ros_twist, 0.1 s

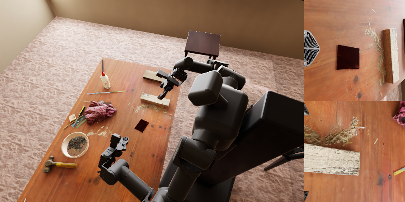R 398 -181 114, 45 27 -85, 35 -93 -11, 108. L 405 222 81, 8 -78 -62, -100 -9 -1, 0. Camera 49 486 1167, 28 -47 -84, -86 -51 -1

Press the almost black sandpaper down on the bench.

right_twist: {linear: {x: 0.003, y: 0.085, z: -0.074}, angular: {x: -0.69, y: 1.29, z: -0.23}}
right_gripper: {position: 0.108}
left_twist: {linear: {x: 0.033, y: -0.207, z: -0.098}, angular: {x: -0.01, y: 0.01, z: -1.06}}
left_gripper: {position: 0.000}
